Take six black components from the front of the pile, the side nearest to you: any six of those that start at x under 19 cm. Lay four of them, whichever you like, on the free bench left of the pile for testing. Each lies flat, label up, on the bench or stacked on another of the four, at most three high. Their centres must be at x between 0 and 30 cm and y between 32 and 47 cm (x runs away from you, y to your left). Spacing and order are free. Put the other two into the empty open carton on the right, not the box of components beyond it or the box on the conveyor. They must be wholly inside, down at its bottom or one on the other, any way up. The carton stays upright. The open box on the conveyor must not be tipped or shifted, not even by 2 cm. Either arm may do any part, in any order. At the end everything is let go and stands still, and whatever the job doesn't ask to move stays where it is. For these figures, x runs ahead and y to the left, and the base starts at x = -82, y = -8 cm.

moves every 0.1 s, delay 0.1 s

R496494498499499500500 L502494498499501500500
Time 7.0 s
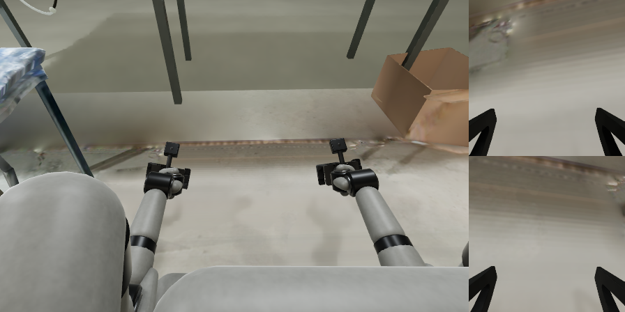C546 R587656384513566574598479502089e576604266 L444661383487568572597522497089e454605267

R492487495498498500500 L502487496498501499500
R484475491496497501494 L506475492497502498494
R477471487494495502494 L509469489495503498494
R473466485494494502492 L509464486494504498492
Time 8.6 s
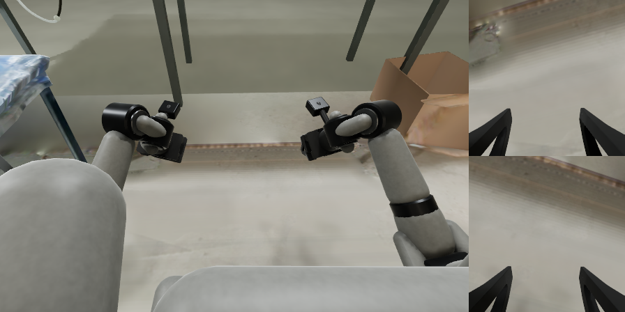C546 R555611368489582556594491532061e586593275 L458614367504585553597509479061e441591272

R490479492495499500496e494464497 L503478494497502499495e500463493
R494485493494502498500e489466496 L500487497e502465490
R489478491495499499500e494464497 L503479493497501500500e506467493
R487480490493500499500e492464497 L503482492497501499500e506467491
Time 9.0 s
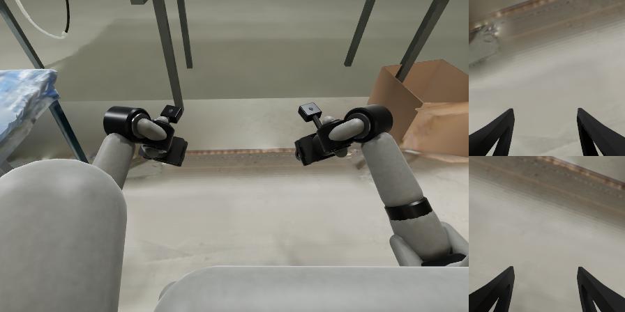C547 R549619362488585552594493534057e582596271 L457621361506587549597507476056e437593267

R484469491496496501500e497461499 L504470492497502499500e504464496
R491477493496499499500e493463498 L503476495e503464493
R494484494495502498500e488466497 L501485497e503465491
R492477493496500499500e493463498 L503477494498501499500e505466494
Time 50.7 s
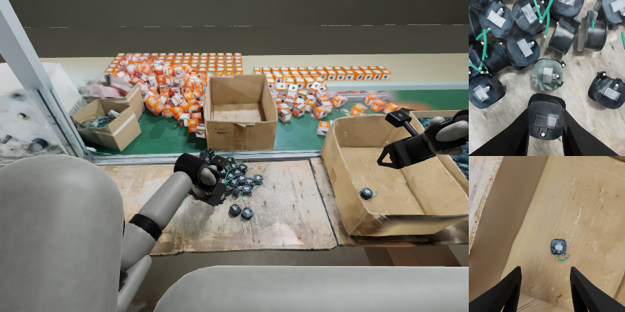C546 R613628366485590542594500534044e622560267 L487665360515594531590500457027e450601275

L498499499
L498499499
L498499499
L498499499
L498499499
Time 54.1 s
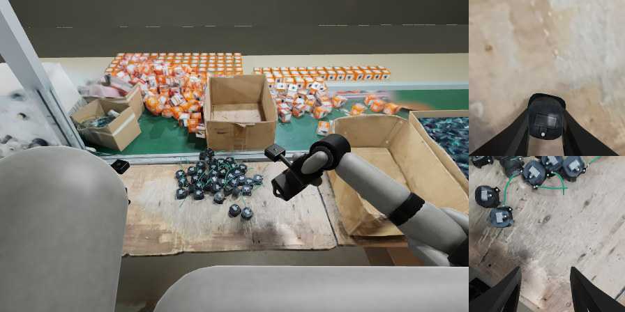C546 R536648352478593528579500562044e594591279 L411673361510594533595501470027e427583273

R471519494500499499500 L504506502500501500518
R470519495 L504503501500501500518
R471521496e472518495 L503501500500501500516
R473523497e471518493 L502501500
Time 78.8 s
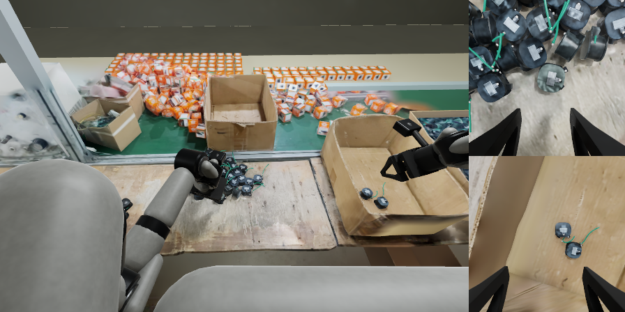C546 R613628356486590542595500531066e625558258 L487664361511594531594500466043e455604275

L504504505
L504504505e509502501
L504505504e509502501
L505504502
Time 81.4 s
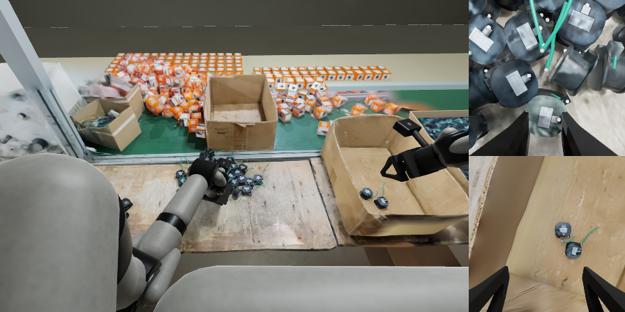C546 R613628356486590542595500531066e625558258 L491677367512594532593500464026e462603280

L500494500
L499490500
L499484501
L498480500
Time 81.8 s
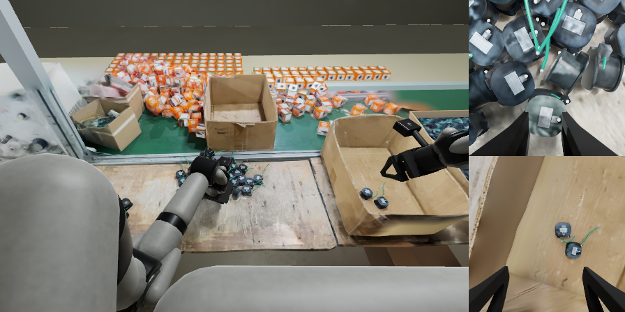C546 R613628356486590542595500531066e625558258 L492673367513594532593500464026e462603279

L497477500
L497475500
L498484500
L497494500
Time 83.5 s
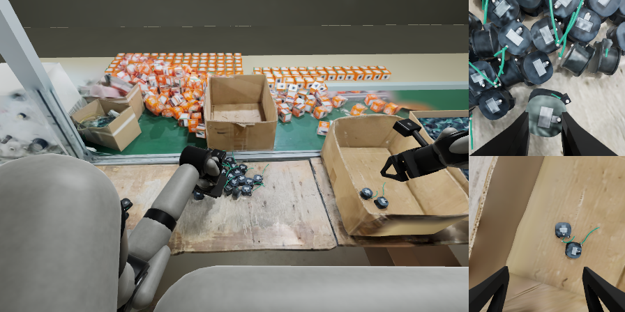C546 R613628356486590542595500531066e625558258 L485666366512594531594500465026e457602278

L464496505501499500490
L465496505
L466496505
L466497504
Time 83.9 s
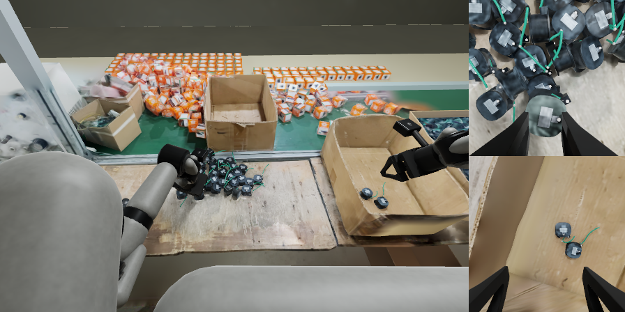C546 R613628356486590542595500531066e625558258 L469665367511594532594500466026e448598277

L464499504
L463500503500499500490
L462499503
L463498503
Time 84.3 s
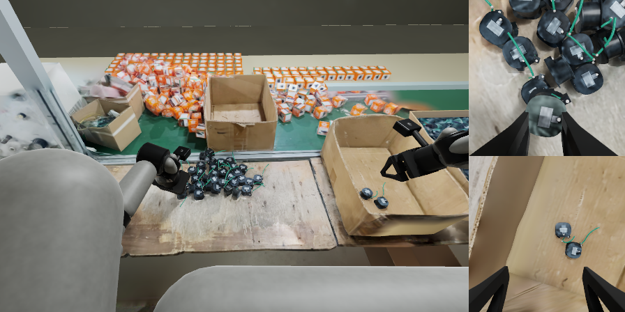C546 R613628356486590542595500531066e625558258 L455665369511594532594501467026e441594277

L463499503500499500490
L463499503
L464498503
L463498503
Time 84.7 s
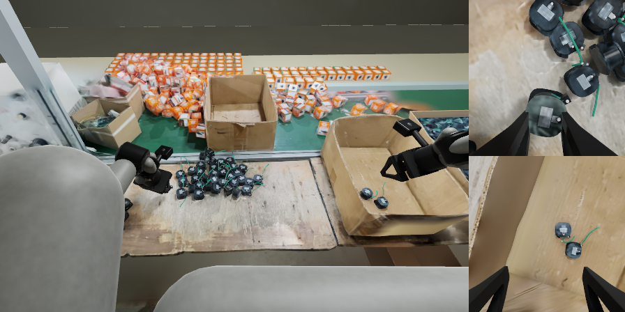C546 R613628356486590542595500531066e625558258 L442665369511594532595500468026e436590277

L461497504
L461497504
L461497504500499501490
L461499504
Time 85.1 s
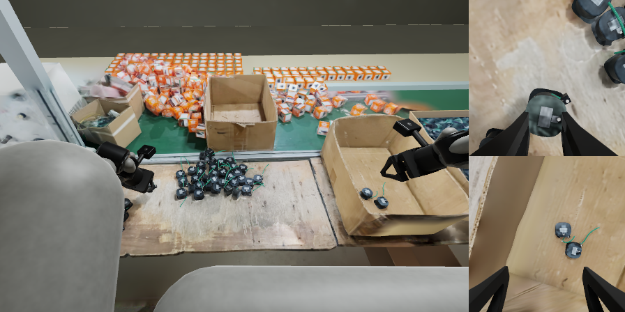C546 R613628356486590542595500531066e625558258 L428665370511594532595499468026e432585279

L462501504
L467510503
L473517503
L488521503
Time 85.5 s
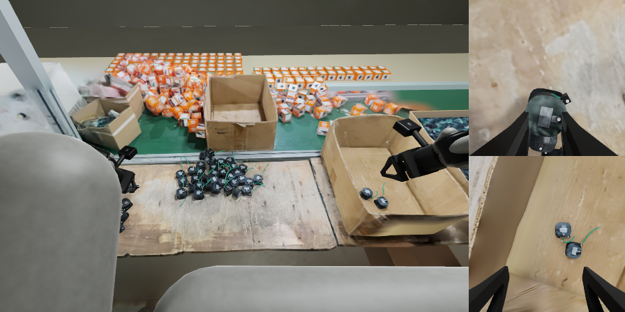C546 R613628356486590542595500531066e625558258 L412669371509594532595502470026e433582283

L501521504
L505513505
L506509504
L504504503500501499519
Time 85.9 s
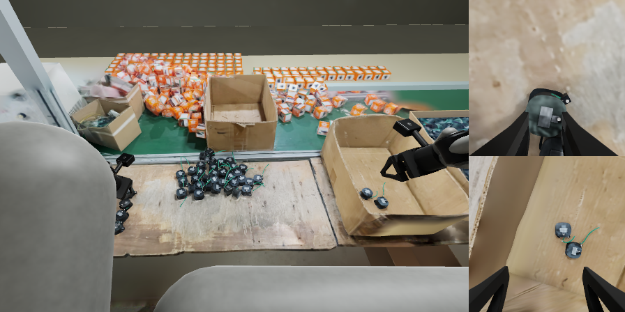C546 R613628356486590542595500531066e625558258 L411675371509594533595501470026e438582288

L503501502500501499519
L503499502500501499516
L502499501
L502495499
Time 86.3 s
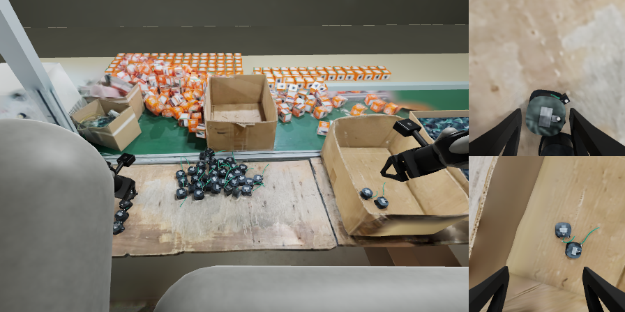C546 R613628356486590542595500531066e625558258 L411676371510594533595500470043e439581289

L502492498
L499483495
L493479488
L493471484499500502516
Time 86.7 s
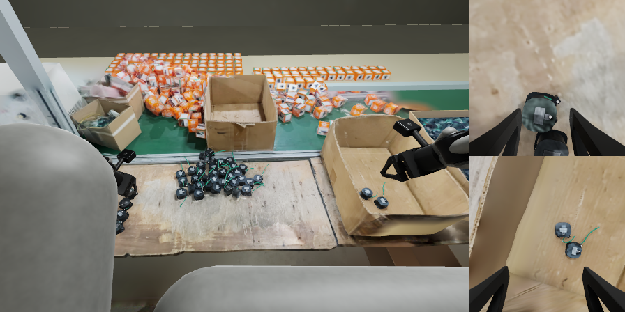C546 R613628356486590542595500531066e625558258 L413669371512593534595499469043e433581283

L493465483499500502516
L495467484499501501521
L495472485499500501513
L495485490499500501507
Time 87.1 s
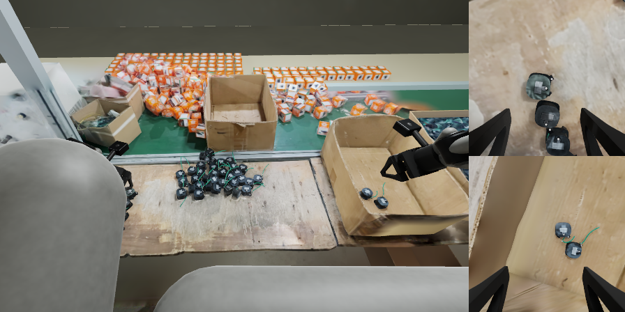C546 R613628356486590542595500531066e625558258 L412656367511594533595500468068e425578275

L497496495
L499502497
L500502498
L500502498
L500502498
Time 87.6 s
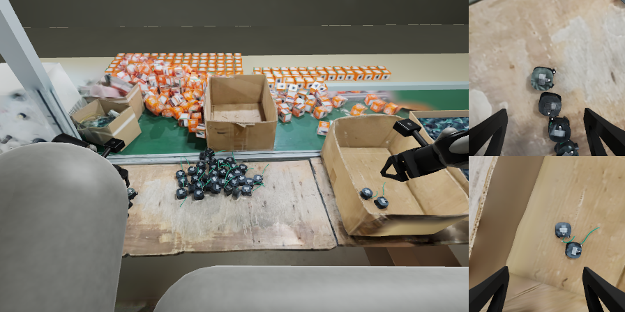C546 R613628356486590542595500531066e625558258 L411654366511594533595501468068e423576273

L500501498
hold
hold
hold
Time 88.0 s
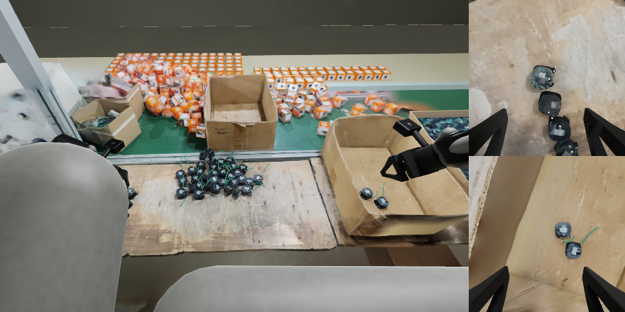C546 R613628356486590542595500531066e625558258 L411654366511594533595500468068e423576273

hold
hold
hold
hold
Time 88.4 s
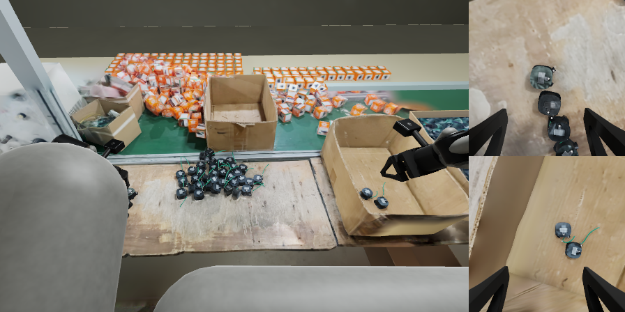C546 R613628356486590542595500531066e625558258 L411655365511594533595500468068e423576273

hold
hold
hold
hold
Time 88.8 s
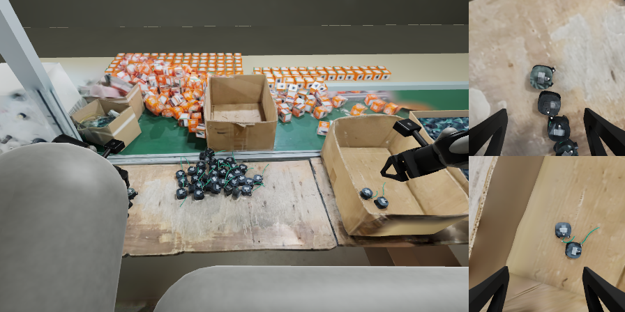C546 R613628356486590542595500531066e625558258 L411655365511594533595500468068e423576273

done
